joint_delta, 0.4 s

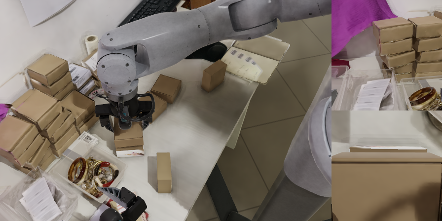R joints 150 96 -164 -52 -34 19 85, 434 97 74, 1 1 -100, 81 59 1, 73. L joints 145 -57 -119 -122 -40 4 -14, 348 348 187, 94 -17 -30, -17 -98 0, 83. Camera 107 471 762, 31 -54 -78, -87 -50 0

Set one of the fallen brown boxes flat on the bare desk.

R500505500504500502499489
